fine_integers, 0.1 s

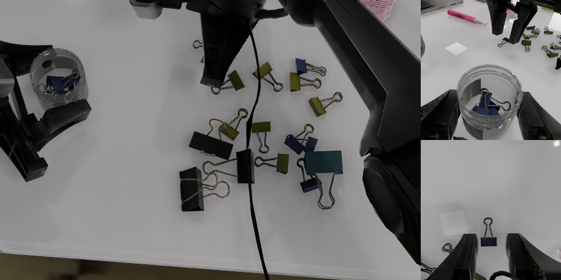R 419 -27 21, 1 12 -99, 99 -17 -1, 26. L 353 126 28, 50 -76 -41, -83 -56 2, 50. Camera 10 1 853, 34 -3 -94, 5 -100 5
41924,-2721,2129,-23408,-19660,-1281,2583,35281,12623,2789,20104,-10488,12883,4974

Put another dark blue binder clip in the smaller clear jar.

41822,-2740,1343,-23353,-19967,-1138,2710,35281,12626,2781,20110,-10486,12878,4368
